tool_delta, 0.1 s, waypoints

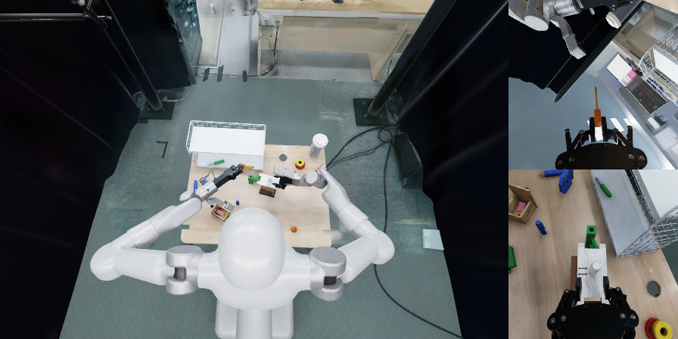R 105 1256 458, -65 71 26, 25 -12 96, 34. L -67 1035 439, 79 -1 61, -43 72 55, 10. Camera 1415, -1 92 38, 100 1 0

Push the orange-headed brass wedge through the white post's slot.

R502505508509501511501 L497472479503516469490
